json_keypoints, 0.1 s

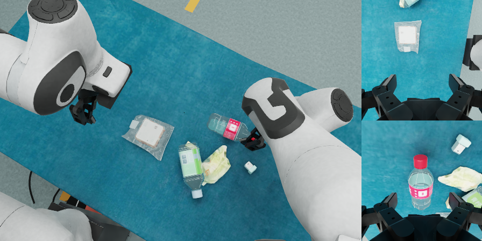R 481 -97 112, -1 41 -91, -100 -2 1, 85. L 318 246 295, -5 -1 -100, -100 -1 5, 85. Camera 127 -49 1023, 30 14 -94, 43 -91 0
{"right": {"points": [483.1, -146.0, 222.0, 533.9, -96.1, 112.1, 429.0, -98.4, 112.7]}, "left": {"points": [323.9, 247.6, 414.9, 265.8, 245.8, 297.5, 370.6, 246.4, 292.6]}}

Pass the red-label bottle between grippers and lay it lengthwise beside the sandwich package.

{"right": {"points": [486.6, -141.5, 207.8, 537.9, -89.8, 99.0, 433.0, -92.8, 98.7]}}
